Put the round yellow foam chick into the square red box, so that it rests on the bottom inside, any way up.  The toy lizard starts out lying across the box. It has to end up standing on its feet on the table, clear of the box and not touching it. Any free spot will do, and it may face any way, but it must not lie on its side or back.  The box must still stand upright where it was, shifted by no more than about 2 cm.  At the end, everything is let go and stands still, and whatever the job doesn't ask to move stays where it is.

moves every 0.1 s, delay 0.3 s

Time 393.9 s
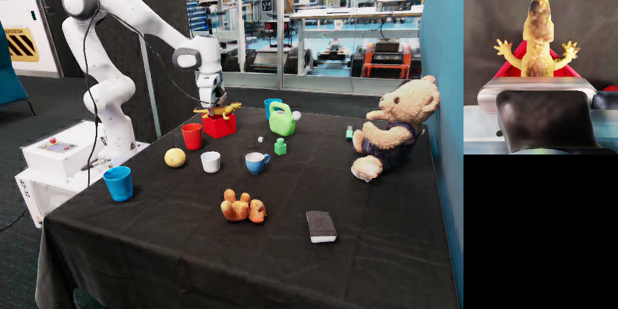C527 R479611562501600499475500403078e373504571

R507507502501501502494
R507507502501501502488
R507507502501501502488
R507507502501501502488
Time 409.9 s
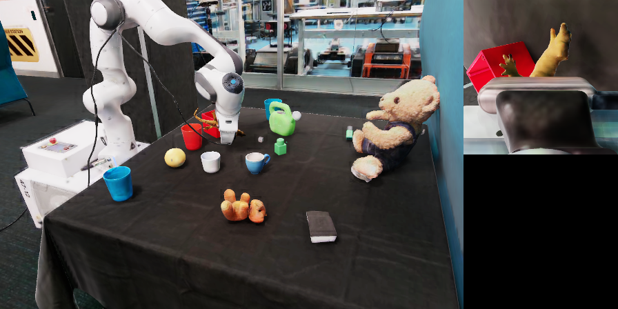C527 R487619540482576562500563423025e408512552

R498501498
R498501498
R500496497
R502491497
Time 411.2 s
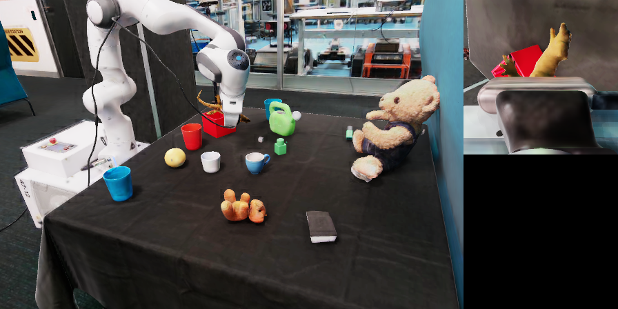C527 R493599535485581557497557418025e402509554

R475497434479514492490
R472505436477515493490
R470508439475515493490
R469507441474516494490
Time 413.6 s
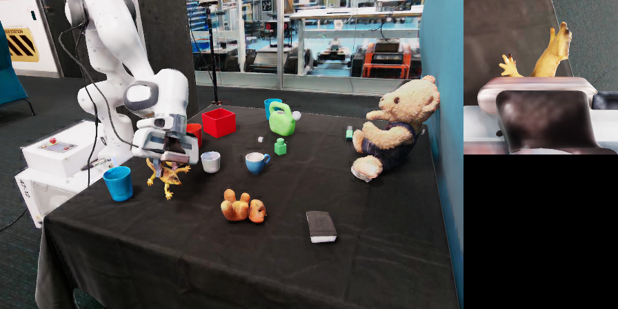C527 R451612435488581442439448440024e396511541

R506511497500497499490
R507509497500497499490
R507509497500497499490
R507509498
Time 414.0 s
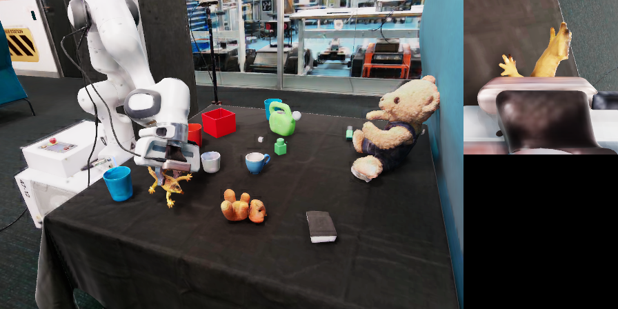C527 R451615434488580442439448440024e398512538

R507510498
R506510498
R506510498
R506510498
R506510498
R506510498
R506509498
R505507498
R504503499
R503500499
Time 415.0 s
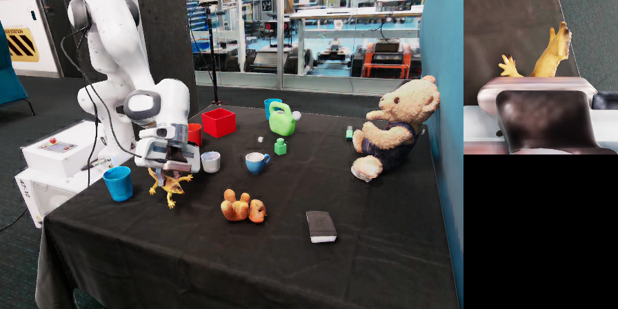C527 R452616434490581442440448439024e399513538

R502499500
R502499501
R502499501
R502499501
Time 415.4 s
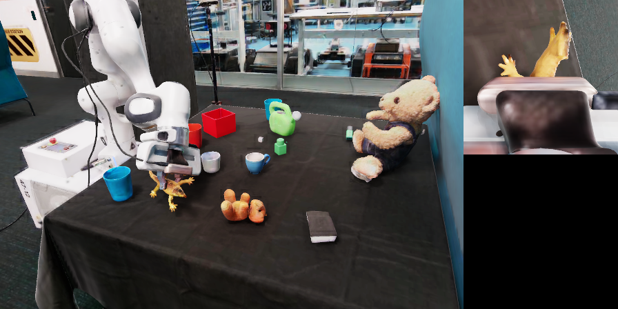C527 R453617433490581442440448439024e400513537

R502499501
R502499501
R502499501
R502499501
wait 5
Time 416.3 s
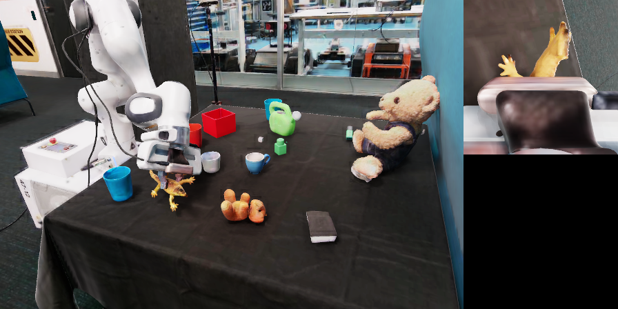C527 R453617433490581441440448439024e400513537

R499503500
R500506500
R500512501
R500517501
R500519500
R500518500
R500513499
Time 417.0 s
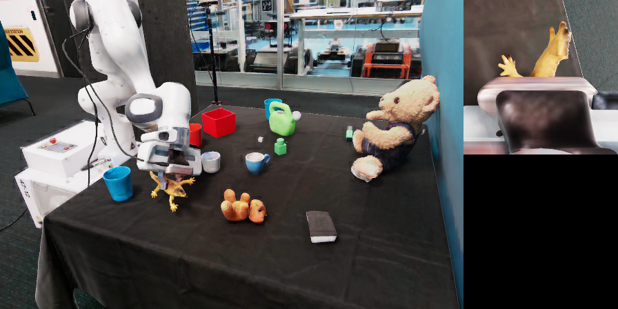C527 R453619433490580441440448439024e401514536

R501509499
R501504499
R501502499
R501502499
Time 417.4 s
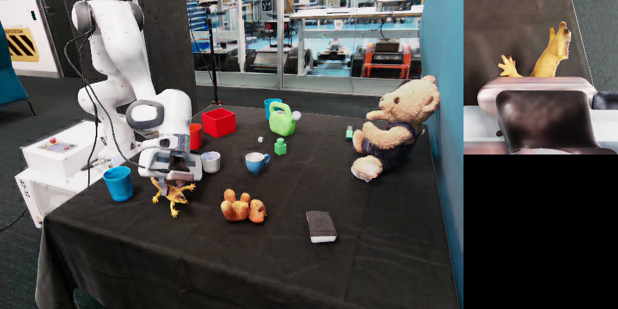C527 R453623434490581442440449439024e402515535

R500502499
R500502499
R500502499
R501502499
R501502499
R501502499
R501502499
R501502499
R501502499
R500502499
R500502500500500500520
R500502500500500500520
R499501500500500500513
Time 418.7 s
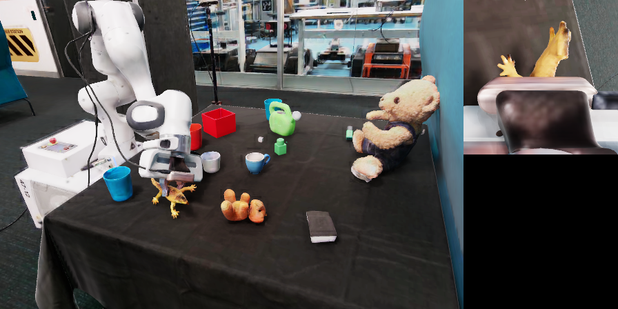C527 R453623433490580441440448439024e403515534

hold
hold
R499498500
hold
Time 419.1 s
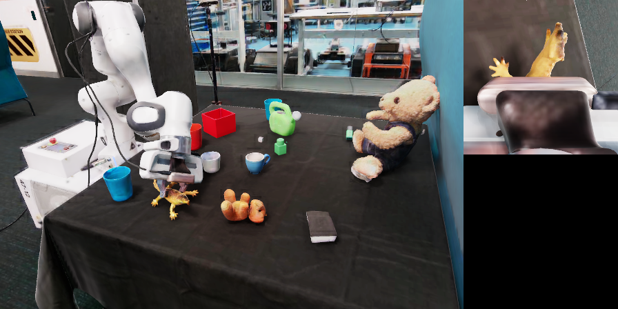C527 R453624433490581442440448439043e403516534

R500498502500500500520
R502498503500500500520
R503499504500500500529
R504499506500500500520
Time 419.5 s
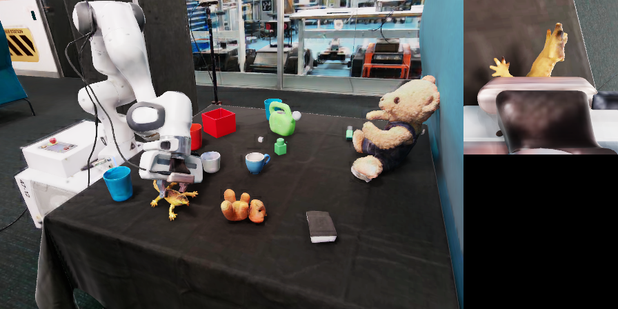C527 R453624433490580441440448439052e403516534

R503499506500500500510
R503499506
R501499505
R499499504
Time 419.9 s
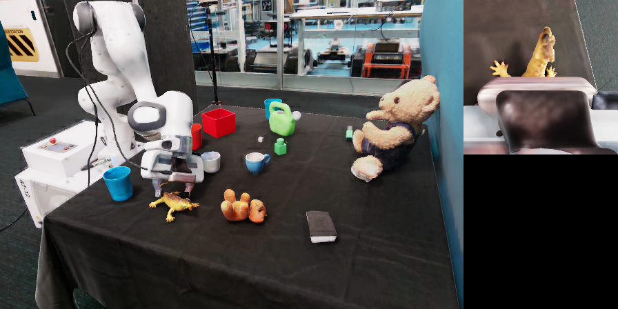C527 R455624434491580441440448439081e404516534

R498499504
R498499503
R498499503
R498498503
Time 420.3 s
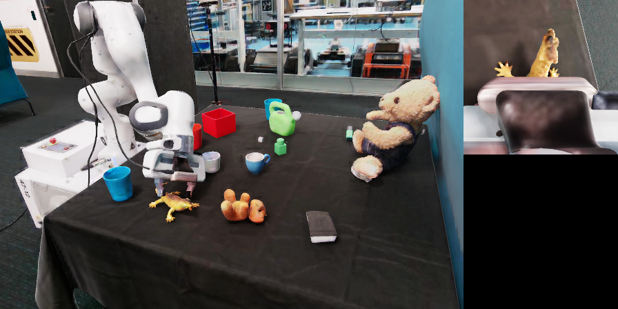C527 R455624434491580441440449439081e403515535

R498498503
R498499503
R498499503
R498498503
R498498503
R498498503
R498499503
R498489504
R498480504
R496459512502503501500
R495440521504504501500
R491436545509508500500
R487439569514511499500
R481459592519515497500
R477477604522516495500
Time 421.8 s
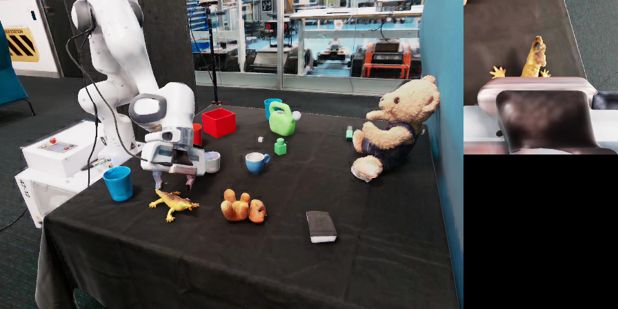C527 R456613435489581442436450442081e398512540

R475491608524518493500
R475498607524519491500
R476505600523521489500
R478508594522522488500
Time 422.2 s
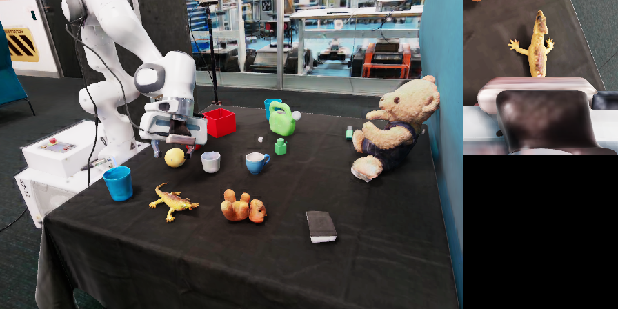C527 R453603459484590460424463447081e386506553

R481516578520521487500
R484521564518520487500
R488520544515516488500
R492517528512514488500
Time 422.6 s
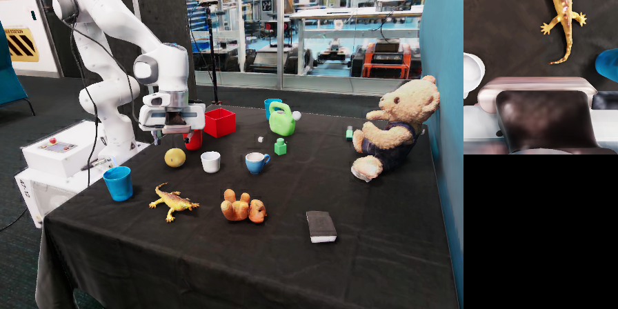C527 R449606483488598484410483460081e375504562

R496510517508509491500
R497504512505505493500
R499500511503502495500
R500498511502501496500
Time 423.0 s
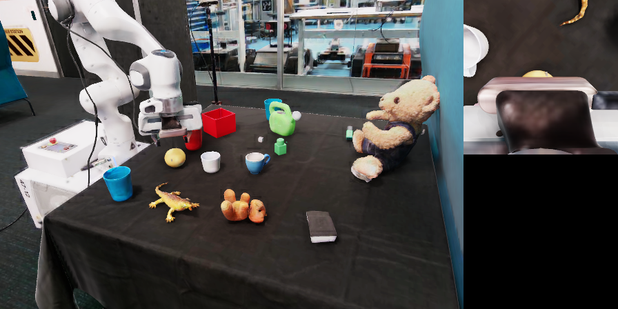C527 R446612492495600498404495473081e371504564

R500498511502500496500
R500498511502500497500
R500498511502500497500
R500498511502500497500
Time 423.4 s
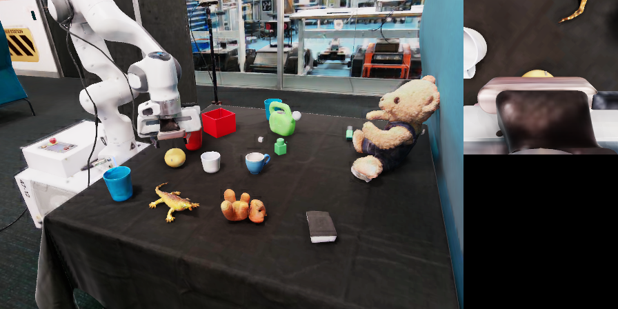C527 R446612492497600498403496475081e371504564

R499498511502501497500
R499498511502501497500
R499498510502500497500
R499498509502500497500
R499497509501500497500
R499497509501500497500
R498497509501500497500
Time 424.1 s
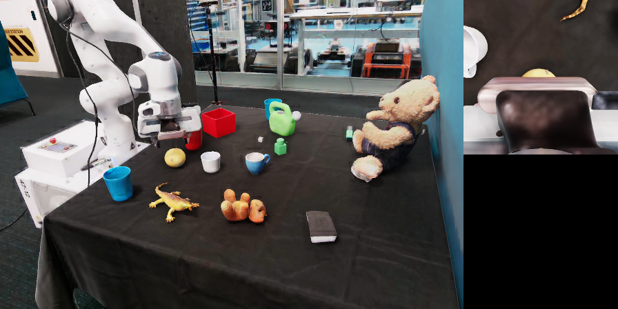C527 R446612492497600499403497475081e371504564

R498497509501500497500
R498497509501500497500
R498497508501500497500
R499497508
R499497507
R499498506
R499498506
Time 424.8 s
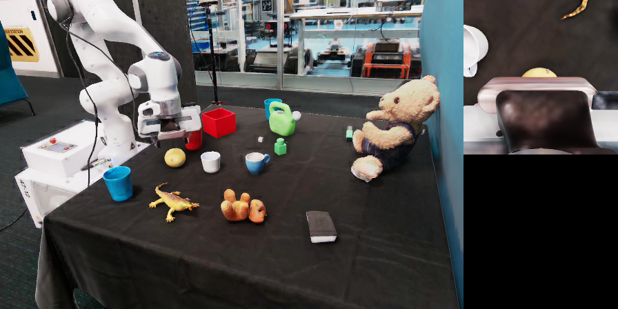C527 R446612493498600499403498476081e370504564

R499499506
R499499505
R499498505
R499498505
R499498505
R499498505
R499498505
R499498505
R500498503
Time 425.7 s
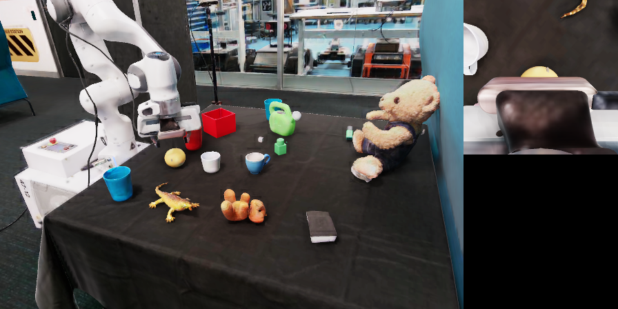C527 R446612493498600500403498476081e369504564

R500499502
hold
hold
hold
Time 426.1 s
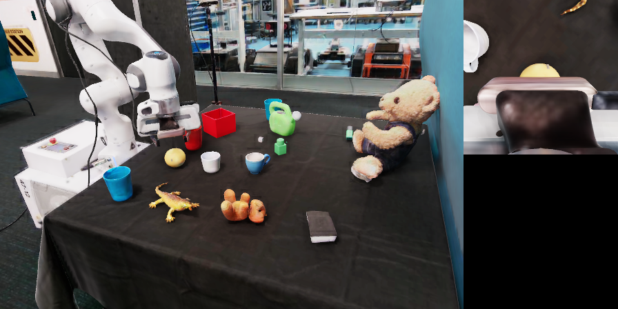C527 R445612494500600500403500477081e368504565

hold
R501505500
R501510500
R501520500
R501529500
R501534498
R501538496
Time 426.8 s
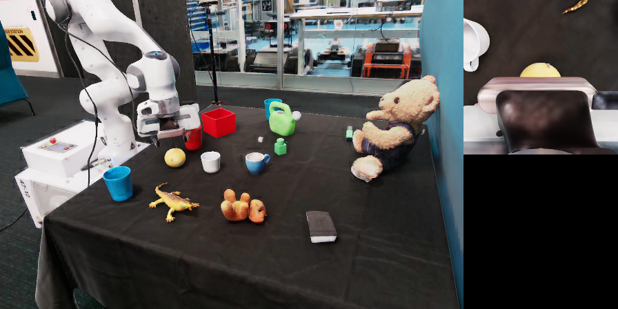C527 R445613495501600500403501476081e368504565

R502535494501499503500
R503532493501499503500
R503525493501499503500
R503519493
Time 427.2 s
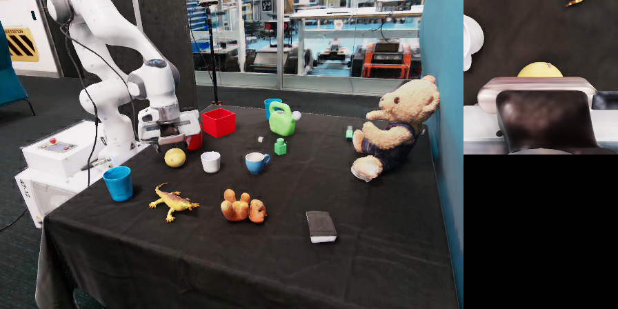C527 R445620496502600499403501476081e371504563

R502514494
R502510494
R502508494501499501495
R502508494501499501495
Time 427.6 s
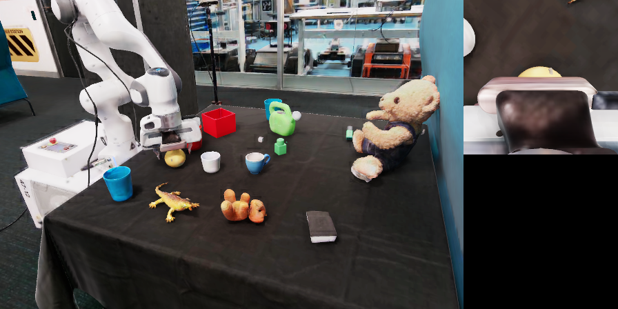C527 R445625496500600499403500476081e375504561

R502508494501499501491
R502508494501499502491
R501506494501499502491
R501505494501499502491
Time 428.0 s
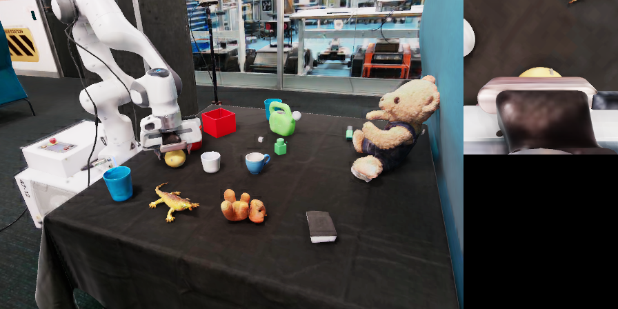C527 R445625496501600500403501476074e376504560

R501505494501499502491
R501505494501499502491
R501505494501499502491
R501505494501499502491
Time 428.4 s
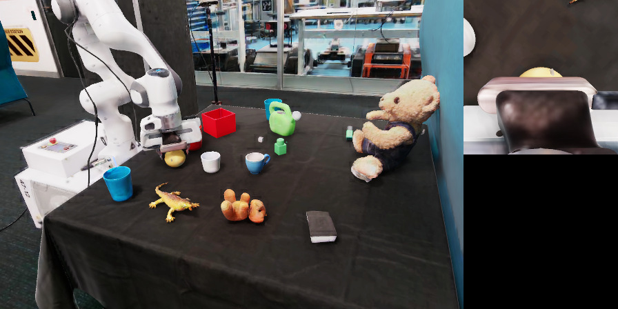C527 R445625496501600500403501476062e376504560

R502505494501500502495
R502504494501500502495
R502504495500500502495
R502503496501500502506
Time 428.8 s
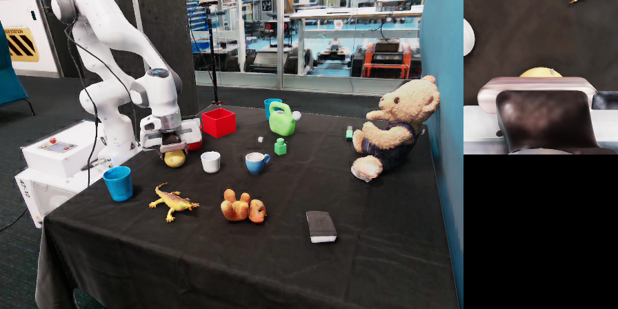C527 R445625496501600500403501475061e376504560

R501503497
R501503497
R501503497
R501503497
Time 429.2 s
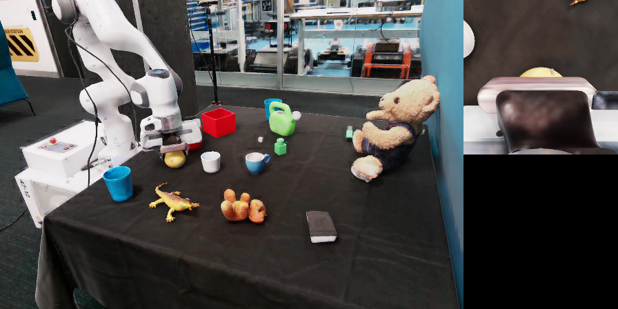C527 R445625495501600500403500475061e377504560

R501503497
R501503497
R501502497
R501502498
R500502499
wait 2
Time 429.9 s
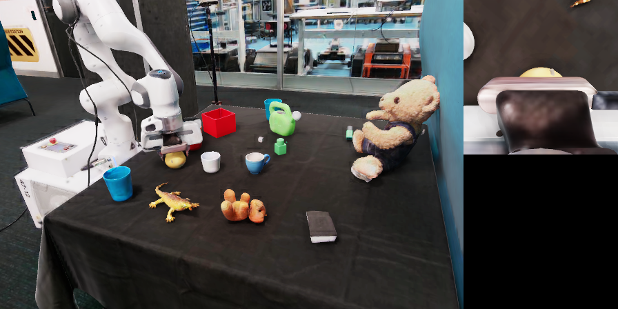C527 R446626495499600501403499475061e377504559

hold
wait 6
R499501500500500499515
R499501500500500499515
R499501500499500500508
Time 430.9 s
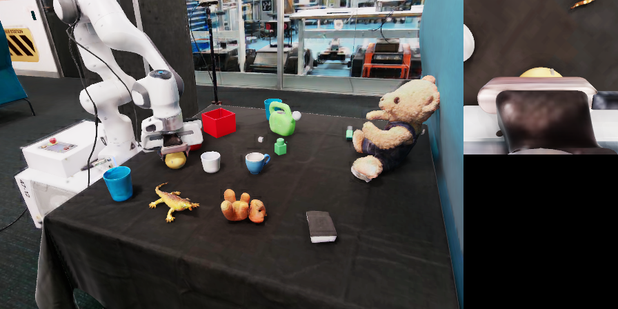C527 R446626495499600501403499475061e378504559

R501498501
R503495501
R504493500
R504494499498500498500
